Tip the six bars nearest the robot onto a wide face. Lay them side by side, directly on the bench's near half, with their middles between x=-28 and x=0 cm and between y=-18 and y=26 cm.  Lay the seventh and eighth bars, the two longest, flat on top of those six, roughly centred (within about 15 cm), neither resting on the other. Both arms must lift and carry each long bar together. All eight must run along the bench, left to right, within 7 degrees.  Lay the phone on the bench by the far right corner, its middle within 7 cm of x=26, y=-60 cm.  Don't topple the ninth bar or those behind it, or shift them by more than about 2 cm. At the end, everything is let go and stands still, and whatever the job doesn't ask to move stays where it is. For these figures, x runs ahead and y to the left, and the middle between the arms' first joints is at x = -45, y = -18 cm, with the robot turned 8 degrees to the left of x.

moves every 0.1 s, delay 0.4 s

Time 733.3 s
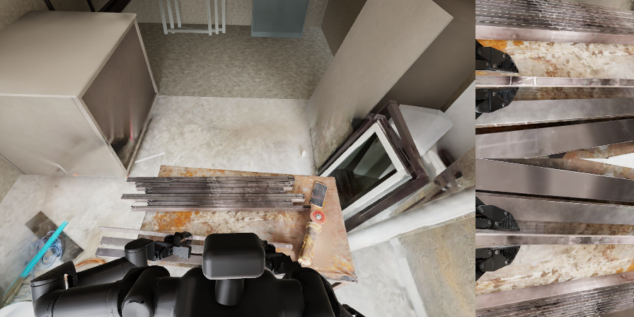C552 R526796346470579554506445584023e600734249 L442796352539578548494555417024e366697272

R502505518 L494506497
R501516512 L494506497
R501516502 L494506497
R500512491 L494506497
R498507482 L496504498
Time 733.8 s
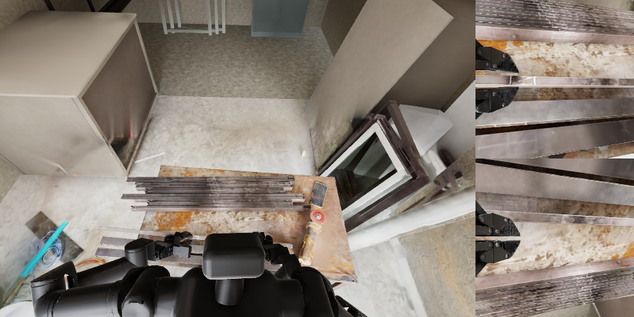C552 R523792356469577556506443582007e597738254 L442795352539578549494555417024e366698272

R499505481 L497503498
R499502486 L498502499
R499492488499500499509 L499501499
R499481487500500499509
R498486491500500501507
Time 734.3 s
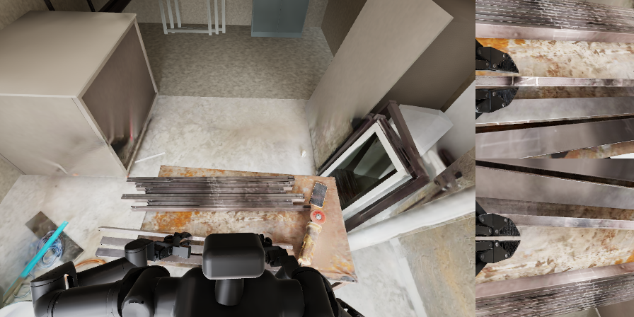C552 R523797354469577556506442581007e596738252 L441796352538579548493554416024e366697272

R499497495
hold
hold
hold
R510498511500500500507 L508498509500499500500
